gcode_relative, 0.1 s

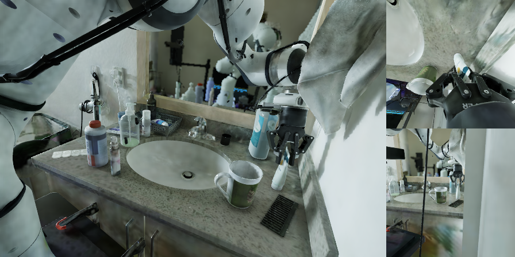R 575 -365 102, -24 -12 -96, 46 -89 0, 37. Camera -48 -370 409, 81 45 -39, 52 -85 10

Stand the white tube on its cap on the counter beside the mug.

G91 G1 X0.1 Y0.4 Z-0.1 A-0.2 B0.0 C0.0 S0.0
